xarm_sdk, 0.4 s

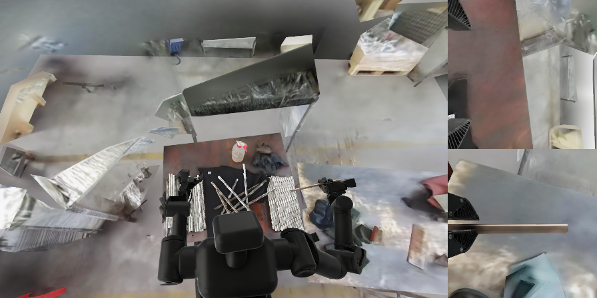R 347 -607 86, 34 -18 -92, -94 -14 -32, 14. L 489 216 116, 82 -14 -56, -15 -99 2, 108. Camera 61 35 1336, 42 -2 -91, -6 -100 0
right.set_servo_cartesian([347.1, -607.1, 86.1, -161.0, -12.6, -85.6])
right.set_gripper_position(110)
left.set_servo_cartesian([488.9, 215.8, 115.9, 177.6, -56.2, -6.7])
left.set_gripper_position(850)

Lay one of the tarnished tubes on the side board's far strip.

right.set_servo_cartesian([360.7, -721.0, 74.0, -161.3, -12.9, -96.0])
right.set_gripper_position(0)
